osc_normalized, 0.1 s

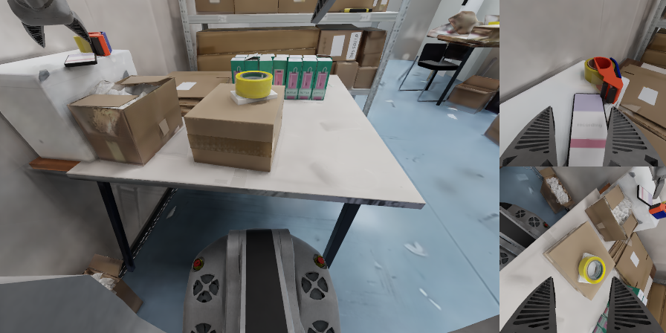R 268 -79 1171, 35 41 -84, 70 48 53, 99. L 456 550 1091, 70 42 -58, 52 -86 0, 100. Base. Camera -233 27 1162, 78 0 -63, -2 -100 -2

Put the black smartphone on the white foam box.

[0.000, 0.000, 0.000, 0.000, 0.000, 0.000, -0.67, 0.012, -0.008, -0.006, 0.000, 0.004, -0.004, -0.70, 0.000, 0.000, 0.000]
